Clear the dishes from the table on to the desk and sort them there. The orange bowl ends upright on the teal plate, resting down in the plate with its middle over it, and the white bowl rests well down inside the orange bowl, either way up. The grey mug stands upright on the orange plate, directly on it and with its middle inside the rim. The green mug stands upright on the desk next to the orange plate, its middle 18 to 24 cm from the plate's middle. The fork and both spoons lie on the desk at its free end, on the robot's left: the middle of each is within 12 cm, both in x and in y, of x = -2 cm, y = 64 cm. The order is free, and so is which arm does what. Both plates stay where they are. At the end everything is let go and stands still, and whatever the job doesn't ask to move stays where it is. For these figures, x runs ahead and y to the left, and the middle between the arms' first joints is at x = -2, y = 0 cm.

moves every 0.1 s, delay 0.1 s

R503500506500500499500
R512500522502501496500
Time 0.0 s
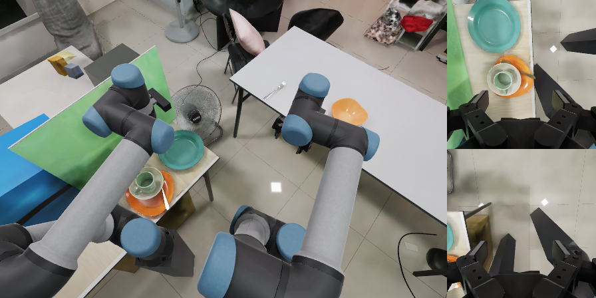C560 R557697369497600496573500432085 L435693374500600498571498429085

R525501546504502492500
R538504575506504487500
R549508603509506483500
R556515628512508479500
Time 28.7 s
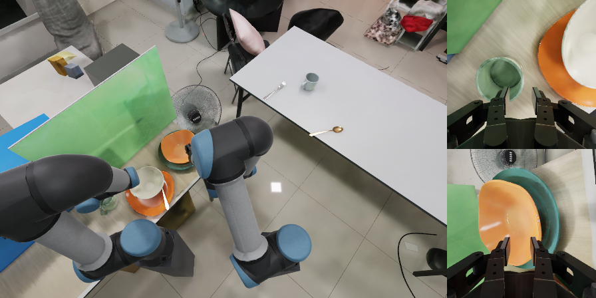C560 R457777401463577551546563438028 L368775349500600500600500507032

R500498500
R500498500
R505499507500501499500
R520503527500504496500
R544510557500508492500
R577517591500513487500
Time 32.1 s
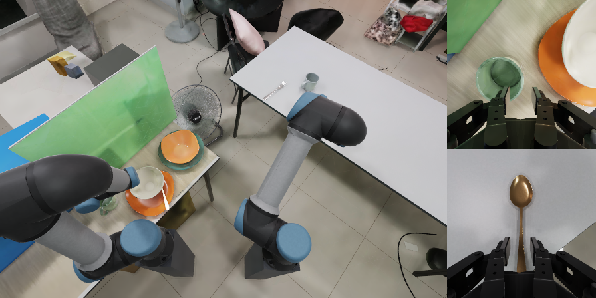C560 R643795453541591510520501402028 L368775349500600500600500507032

R503501498
R501501499
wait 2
L503502501501497498500
L510506503505490495500
L520511505509480489500
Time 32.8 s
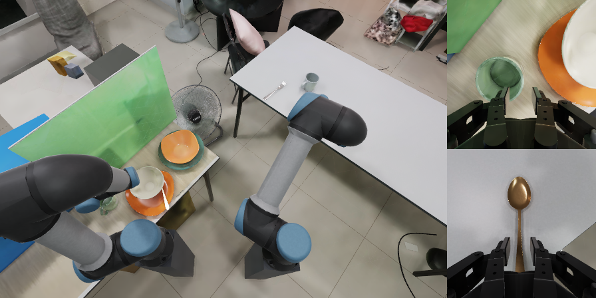C560 R643796452541591509520501402028 L368775349500600500600500508032

L531515506514469483500
L541515507517459476500
L548510508518453471500
L551503508518451467500
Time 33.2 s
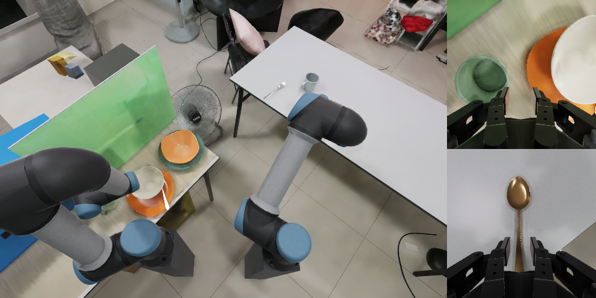C560 R643796452541591509520500402028 L374778351512599512594485529032

L550495506516454466500
L545490504513460469500
L535489502510470475500
L523491500506481483500
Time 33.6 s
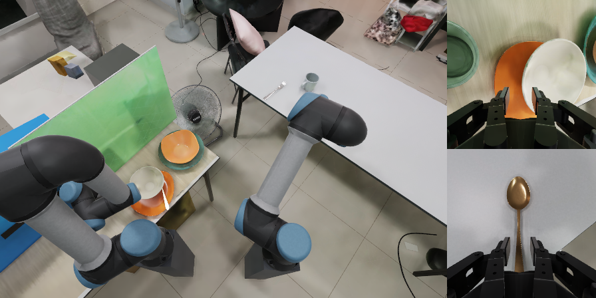C560 R643796452541591509520500402028 L386778352529590533569457558032

L514494499503489490500
L508497498501494494500
L504499498500497497500
L503500498
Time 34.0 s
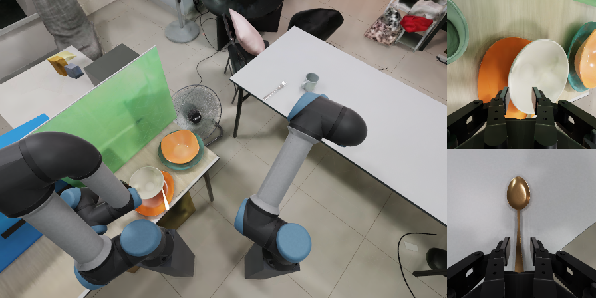C560 R643796452541591509520500402028 L390776353534585540556447564032

L502501498
L502501498
L501501497
L501501497
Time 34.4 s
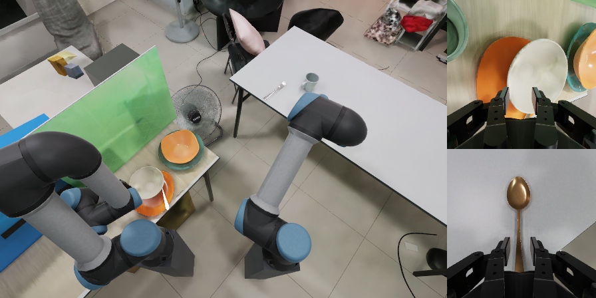C560 R643796452541591509520500402028 L390776353534585540555447564032

L501501497
L501501498
L502501498
L502501498
L502501498
L501501498
L501501499
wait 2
R500502500 L501505499
R500504500 L501510500
R500506500 L501515500
R500508501 L501518500
R500508502 L500520501
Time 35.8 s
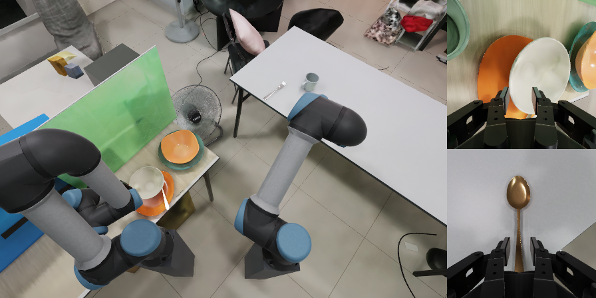C560 R643796452541591509520500402028 L391778352535585540555447564032

R501509502 L500521501
R501508502 L500521502
R500508502 L501521503
R500508502 L502520504
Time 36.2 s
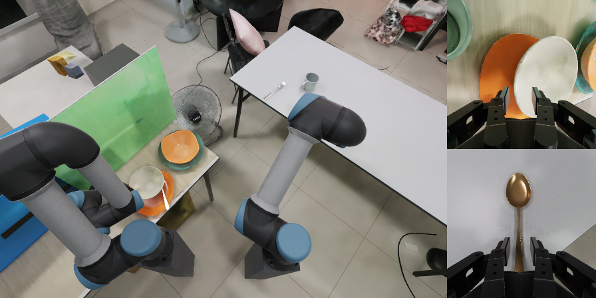C560 R643799452541591509520500402028 L391783352535585540555447565032

R500507502 L503518506
R500506502 L503517507
R500505502 L504516507
R500505502 L504515508
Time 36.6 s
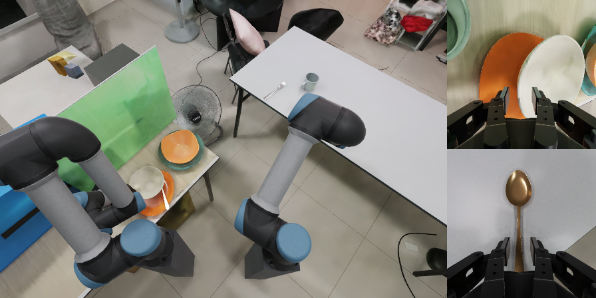C560 R643801452541591509520500402028 L392788353535585540555447565032

R500505501 L504515508
R500504501 L503511506
R500502501 L502508505
R500501501500499500494 L501505503
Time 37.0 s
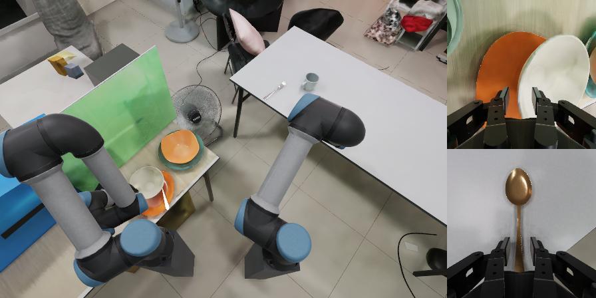C560 R643802452541591509520500402028 L393791355535585540555447564032

R500500502500499500494 L500503502
R500500502500499500494 L499501501
L499501501
hold
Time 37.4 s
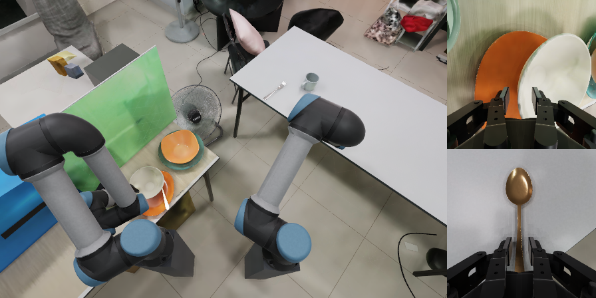C560 R643802453541591509521500402022 L393792355535585540555447565032

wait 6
R500500499500500500494
R500500499500500500494
R500500499500500500488
R500500499500500500488
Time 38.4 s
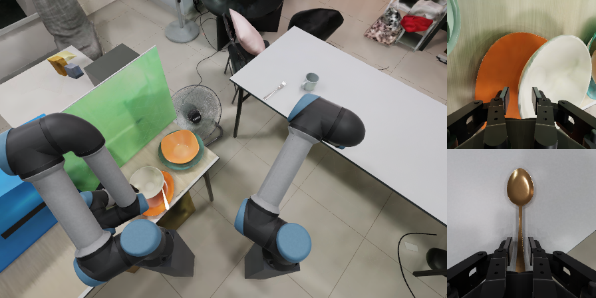C560 R643802453541591509521500402017 L393792355535585540555447564032

R499500499500500500483 L500500500500500500468
R499500499500500500484 L500500500500500500468
R499500499500500500489 L500500500500500500468
R500500499500500500490
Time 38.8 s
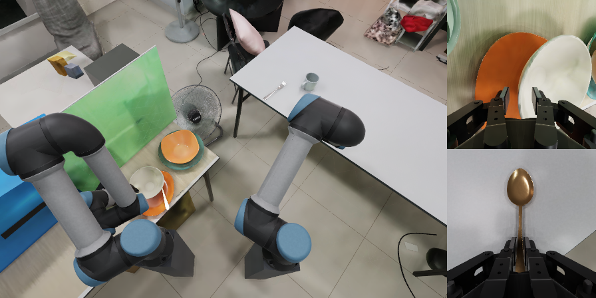C560 R643802453541591509521500402010 L393792355535585540555447564027

R500500499500500500491 L500500500500500500478
R500500499500500500491 L500500500500500500494
R500500499500500500491 L500500500500500500494
L500500500500500500494
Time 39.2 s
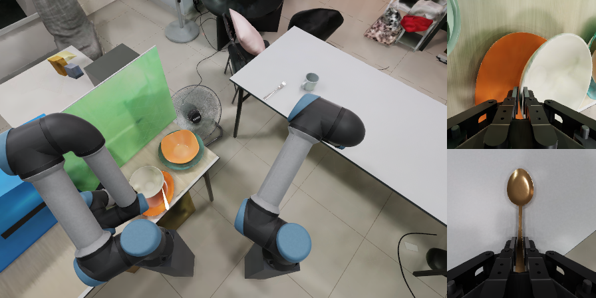C560 R643802453542590509521501402009 L393792355535585540555447564006

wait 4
R500493500 L500489500
R500487500 L500479500
R500475500 L500460500
R500464500 L501444500
R500461500 L501441499
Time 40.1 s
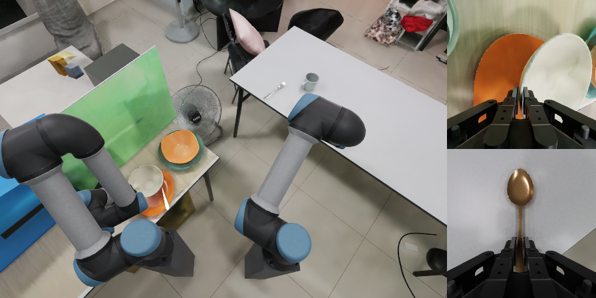C560 R643800453541591509521500402009 L393787356535585540555447565006

R500462501 L501444499
R500471501 L502459498
R501480501 L502473498
R501487501 L502485498
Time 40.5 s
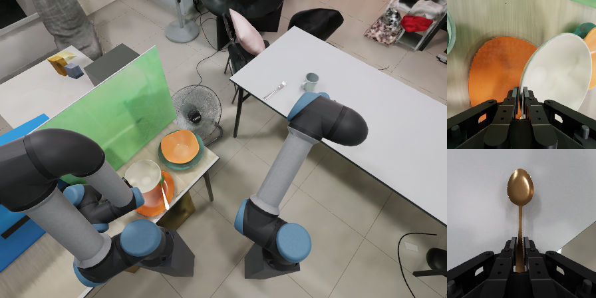C560 R643792453541591509521500402009 L393775356535585540555447564006

R501491501 L501492498
R501494501 L501496498
R500495501 L501498499
R500496501
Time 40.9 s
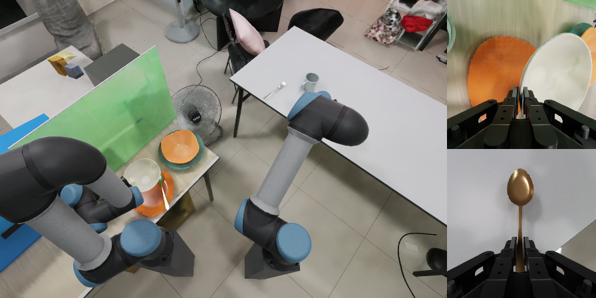C560 R643790453541591509521500402009 L393772355535585540555447564006

R500497501
R500497501
R500498501
hold
hold
